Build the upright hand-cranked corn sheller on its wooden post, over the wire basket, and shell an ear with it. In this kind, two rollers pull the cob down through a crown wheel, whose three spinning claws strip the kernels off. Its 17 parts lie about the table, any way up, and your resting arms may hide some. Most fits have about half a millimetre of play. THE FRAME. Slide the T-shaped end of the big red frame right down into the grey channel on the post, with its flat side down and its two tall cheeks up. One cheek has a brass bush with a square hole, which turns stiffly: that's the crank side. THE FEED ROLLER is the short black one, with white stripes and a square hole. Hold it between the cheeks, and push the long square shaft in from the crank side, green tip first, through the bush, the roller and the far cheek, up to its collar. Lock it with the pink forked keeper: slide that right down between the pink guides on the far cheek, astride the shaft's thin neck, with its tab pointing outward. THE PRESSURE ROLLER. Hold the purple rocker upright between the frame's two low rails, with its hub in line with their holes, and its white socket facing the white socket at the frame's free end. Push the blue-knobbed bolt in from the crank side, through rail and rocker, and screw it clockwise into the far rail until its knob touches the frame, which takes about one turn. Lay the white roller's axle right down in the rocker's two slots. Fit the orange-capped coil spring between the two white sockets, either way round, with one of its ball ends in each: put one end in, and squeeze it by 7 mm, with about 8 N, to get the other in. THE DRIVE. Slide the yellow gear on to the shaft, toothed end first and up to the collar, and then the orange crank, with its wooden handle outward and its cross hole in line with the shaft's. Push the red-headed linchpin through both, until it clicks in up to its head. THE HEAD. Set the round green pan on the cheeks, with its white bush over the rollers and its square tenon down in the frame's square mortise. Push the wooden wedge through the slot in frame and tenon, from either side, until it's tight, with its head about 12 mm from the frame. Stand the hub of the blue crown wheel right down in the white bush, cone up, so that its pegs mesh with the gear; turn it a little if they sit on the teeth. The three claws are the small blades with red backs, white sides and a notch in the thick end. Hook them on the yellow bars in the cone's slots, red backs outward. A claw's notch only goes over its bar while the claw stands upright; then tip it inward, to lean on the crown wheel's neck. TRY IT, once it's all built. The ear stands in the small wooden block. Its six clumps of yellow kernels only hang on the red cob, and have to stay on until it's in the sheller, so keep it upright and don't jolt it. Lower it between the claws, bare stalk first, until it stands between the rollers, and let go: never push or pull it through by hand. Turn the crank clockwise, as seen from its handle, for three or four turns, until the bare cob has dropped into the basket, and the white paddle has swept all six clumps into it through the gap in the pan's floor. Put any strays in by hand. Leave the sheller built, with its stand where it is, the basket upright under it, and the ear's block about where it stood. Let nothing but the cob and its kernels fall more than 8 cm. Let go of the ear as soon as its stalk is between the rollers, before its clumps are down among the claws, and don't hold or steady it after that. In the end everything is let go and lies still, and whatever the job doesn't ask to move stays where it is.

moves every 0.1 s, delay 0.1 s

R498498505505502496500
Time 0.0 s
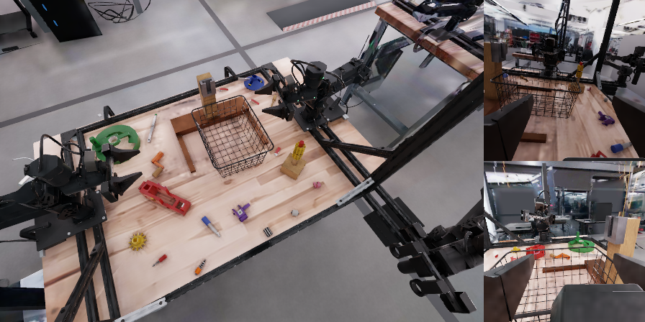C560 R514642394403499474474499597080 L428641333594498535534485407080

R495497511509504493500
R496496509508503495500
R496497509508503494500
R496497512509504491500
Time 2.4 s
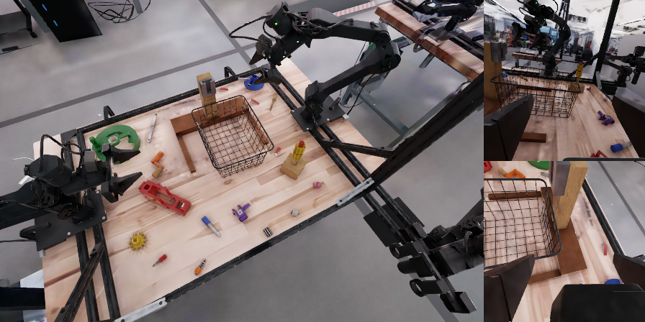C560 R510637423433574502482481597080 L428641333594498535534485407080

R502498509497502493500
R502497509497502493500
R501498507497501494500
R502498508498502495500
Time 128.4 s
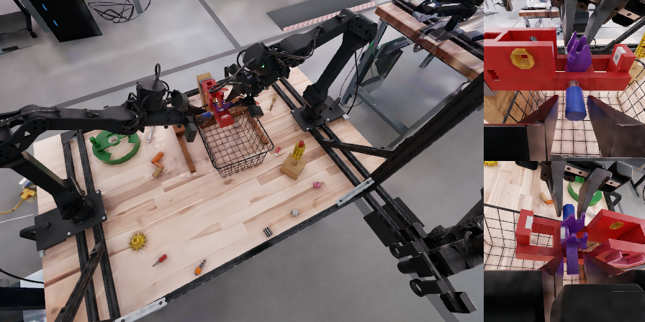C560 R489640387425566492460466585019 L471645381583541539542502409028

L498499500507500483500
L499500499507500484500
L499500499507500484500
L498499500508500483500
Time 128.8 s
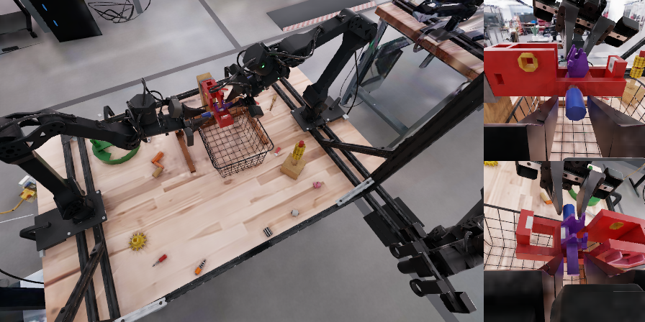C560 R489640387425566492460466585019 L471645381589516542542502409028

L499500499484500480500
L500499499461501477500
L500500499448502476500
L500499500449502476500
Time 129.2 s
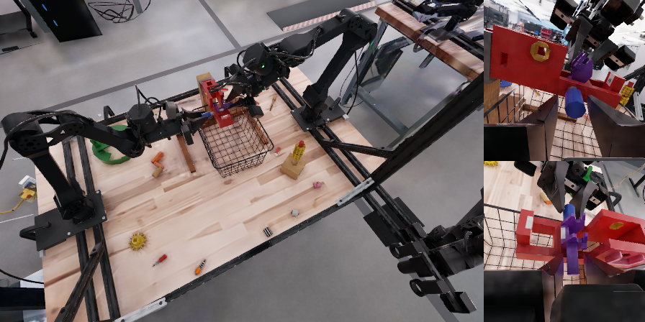C560 R489640387425566492460466585019 L471645380591500542539463416028

L500499501449502476500
L500499500449502476500
L500500500449501476500
L500500499449502476500
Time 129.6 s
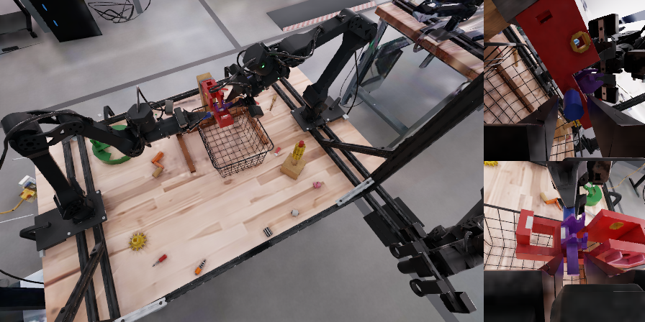C560 R489640387425566492460466585019 L471644380591499542520413455028

L500500500449502476500
L500501500449502476500
L500501500449502476500
L500501500449501476500
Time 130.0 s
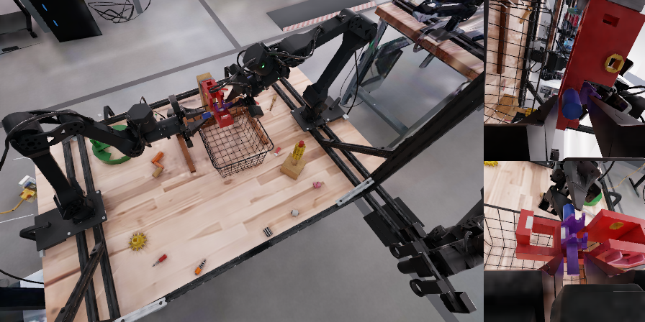C560 R489640387425566492460466585019 L471644380590499543484407533028

L500500500469501486500
L500500500489501495500
hold
hold
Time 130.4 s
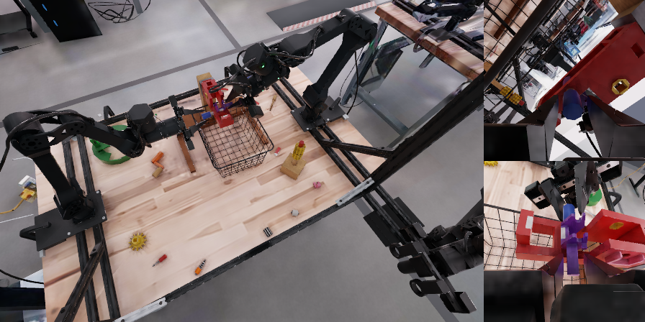C560 R489640387425566492460466585019 L471644380590500543470428563028

hold
hold
R504496501
R509493501
R511490501
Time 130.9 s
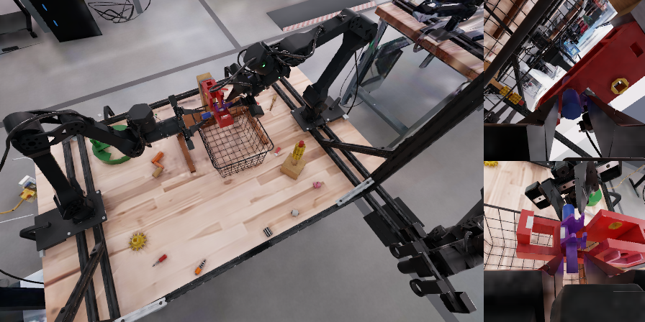C560 R489639387425566492460466585019 L471643380590500543470428563028

R512490501
R512490501
R507495501
R502498501
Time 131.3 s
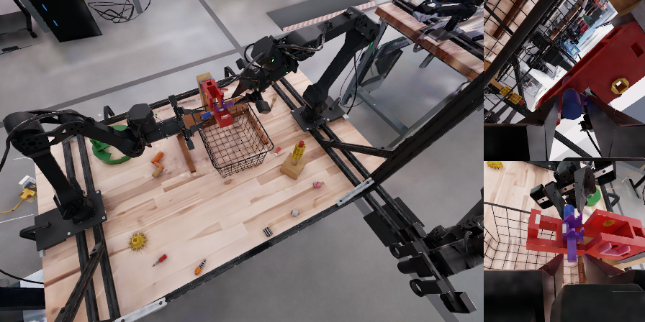C560 R494635388425566491460466585019 L471644380590500543470428563028

hold
hold
hold
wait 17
L500500500500500500472
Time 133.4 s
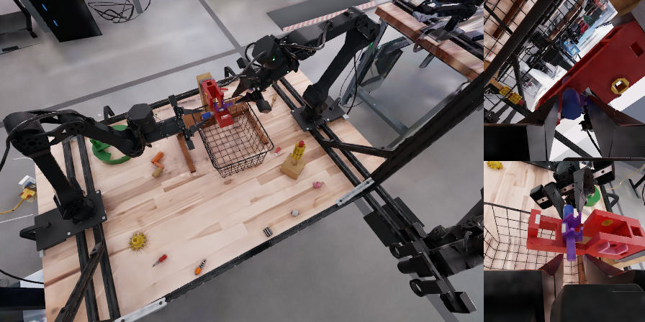C560 R494635388425566491460466585019 L471643380590499543470428563028

L501501499500500501472
L499500500500499500482
L500499500501500500482
L500500500500500500482
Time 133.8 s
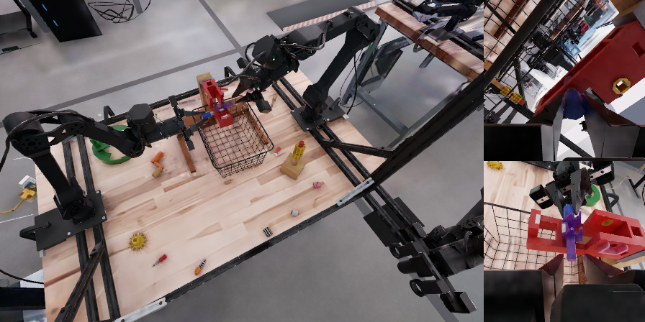C560 R494635388425566491460466585019 L471644380590500543470428563019

hold
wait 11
L500500501520499509490
L500500500540499519490
L501501500550499524490
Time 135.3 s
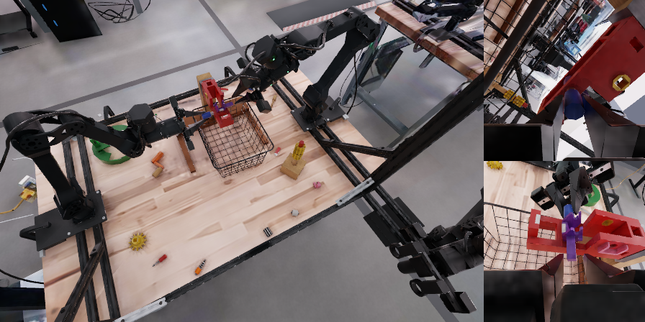C560 R494635388425566491460466585019 L471644380590500543476417551019

L501500500550499524490
L501500500550498523490
L501501500550498523490
L501501501550498523490
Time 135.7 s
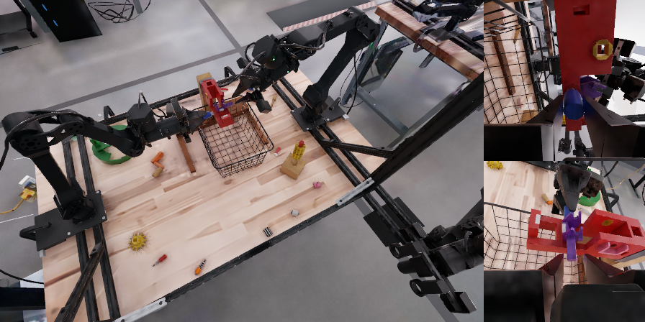C560 R494635388425566491460466585019 L472644380591500542507402483019

L500501501550498524490
L500501500549499524490
L501500500549499523490
L501501500549498523490
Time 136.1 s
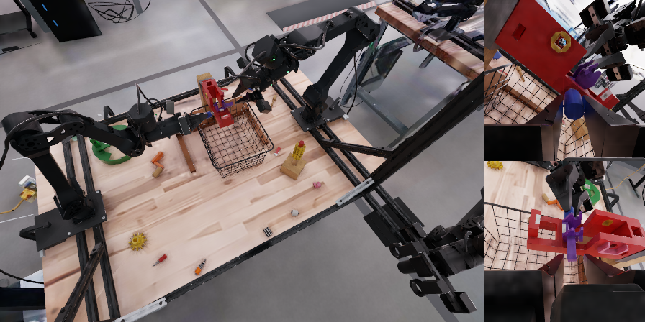C560 R494635388425566491460466585019 L472644380591500542534442426019

L501500500550498524490
L500501501550498524490
L500501500550499524490
L500500501550499523490
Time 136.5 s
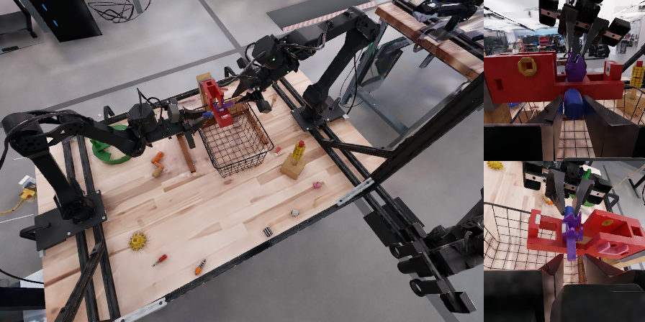C560 R494635388425566491460466585019 L472644381591500542541515410019

L500501501550498523490
L501500501550498523490
L501501500549498524490
L501500501550498524490
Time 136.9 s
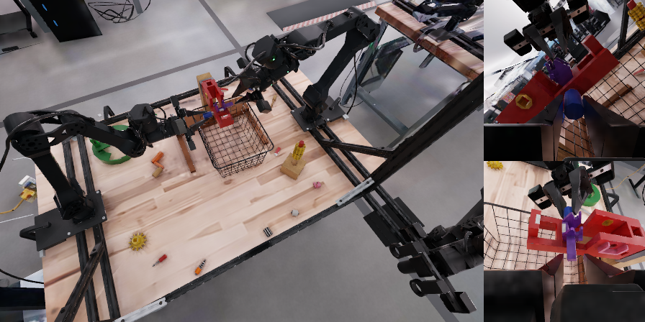C560 R494635388425566491460466585019 L472644381591500542525579444019

L500500501550498523490
L500501501550499523490
L500501501550498524490
L500501501550498524490
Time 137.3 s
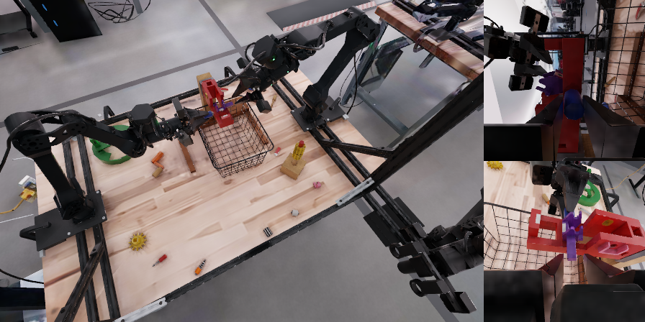C560 R494635388425566491460466585019 L472644381591500542495599510019

L500501501550498524490
L500499501550498523490
L501500501550498523490
L501500501550499523490
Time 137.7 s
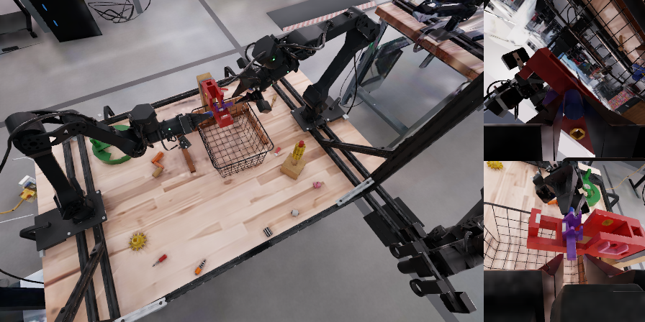C560 R494635388425566491460466585019 L473643381591501542467564570019

L500500501550498524490
L500500500530499514490
L500500500510500505490
hold
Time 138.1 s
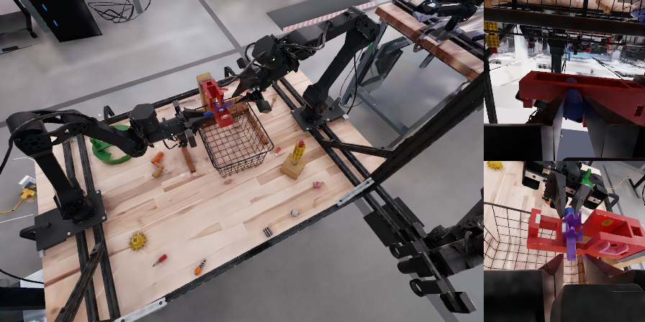C560 R494635388425566491460466585019 L473643381591501542458510590019

hold
hold
hold
L500500500500500500514
L500500500500500500511
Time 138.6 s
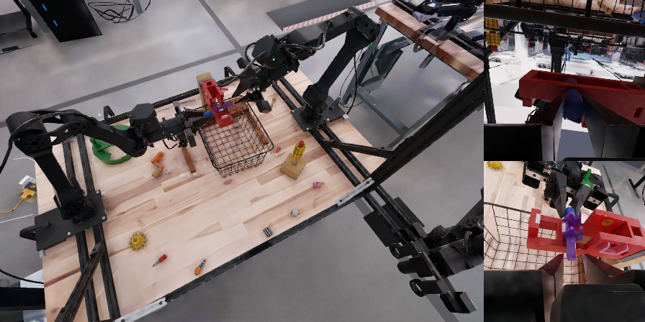C560 R494635388425566491460466585019 L473643381591501542458512590019

L501500500500500500509
L500500500
hold
L500502500
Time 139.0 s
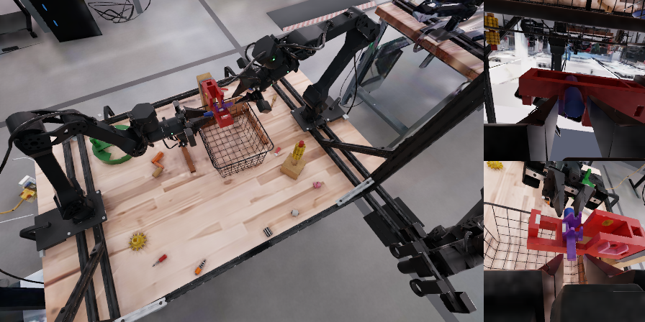C560 R494635388425566491460466585019 L473643381591500542458512590028

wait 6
L500500500480500490500
L500500500460501481500
L500501500449502476500
L500500500449502476500
L500500500449501476500
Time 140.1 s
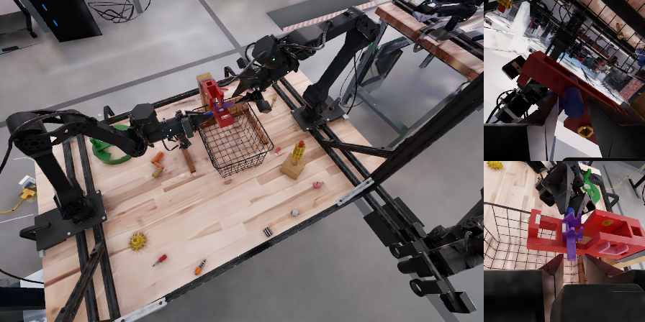C560 R494635388425566491460466585019 L473643381590500543465556575028

L499500501449501476500
L500501499449502476500
L500501499449502476500
L500500499450502476500
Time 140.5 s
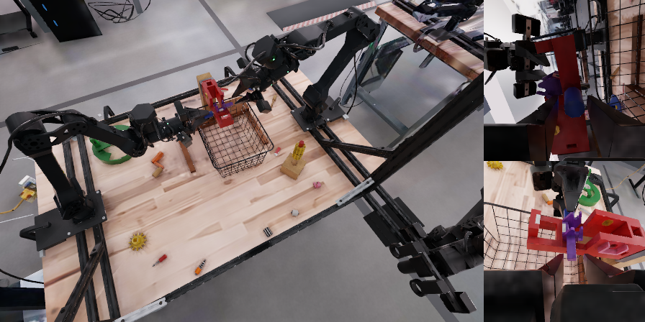C560 R494635388425566491460466585019 L472644382591500542496600508028

L500500500449501476500
L500499500449502476500
L500500500449502476500
L500499501450502477500
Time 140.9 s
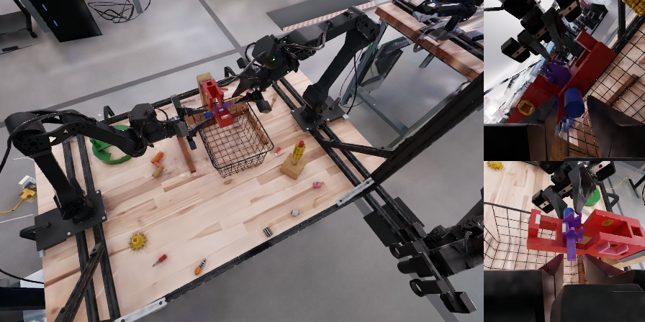C560 R494635388425566491460466585019 L472644382591500542527577442028

L500499500450501477500
L501500500449501476500
L501500499449502476500
L501500500449502476500
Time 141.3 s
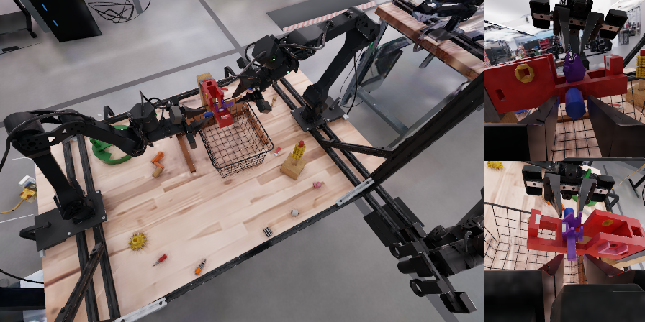C560 R494635388425566491460466585019 L473644381591500542542510410028

L500499500450501476500
L500500500449501476500
L500501500449502476500
L500500500469501485500
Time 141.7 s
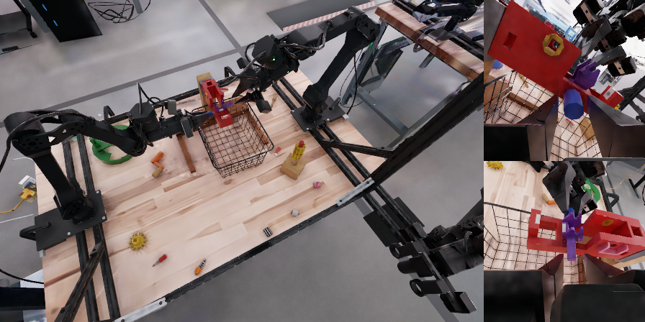C560 R494635388425566491460466585019 L473644381591499542533437429028

L500500500490500495500
hold
hold
hold
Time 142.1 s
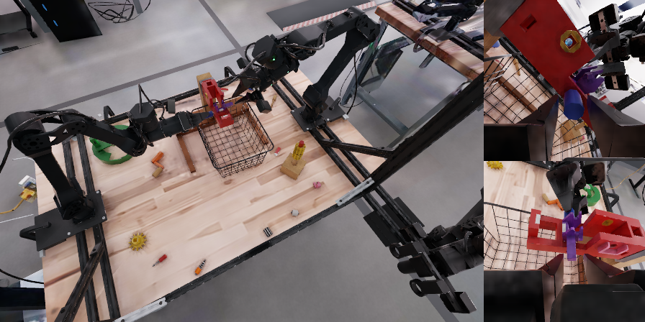C560 R494635388425566491460466585019 L473644381591499542526423442028

hold
hold
L500501499500501500472
L500500500500500500472
L500500501500500500482
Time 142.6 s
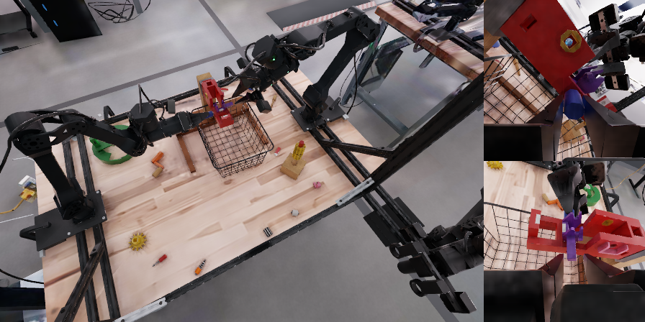C560 R494635388425566491460466585019 L473644381591499542526423442019

L500500500500500500483
L500500500500500500483
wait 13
L501500500519500509490
L501500500538499518490
L501500500549499523490
L500500501549498523490
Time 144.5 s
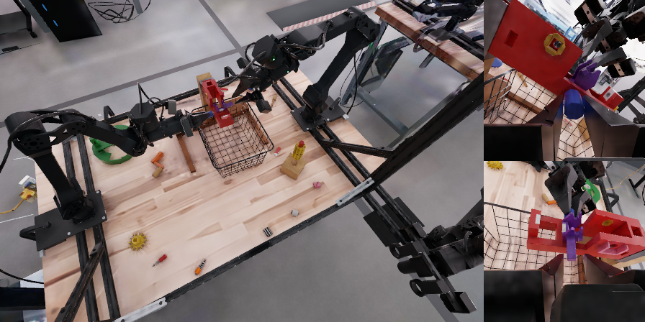C560 R494635388425566491460466585019 L473644381591499542536451421019

L501499500549498523490
L501500500548498523490
L500500501549499523490
L500500501549499523490
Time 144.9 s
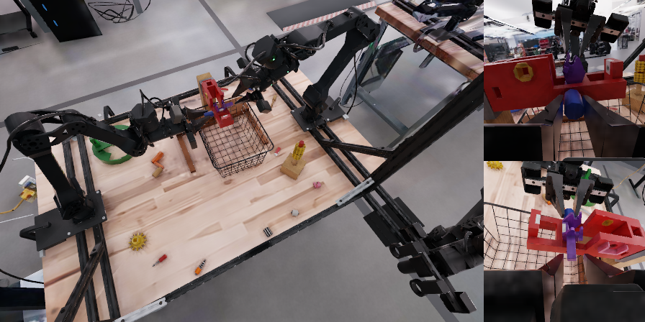C560 R494635388425566491460466585019 L473644381591500542542514410019

L500500501548498523490
L500500500548498522490
L500499501549498522490
L500501501549498523490
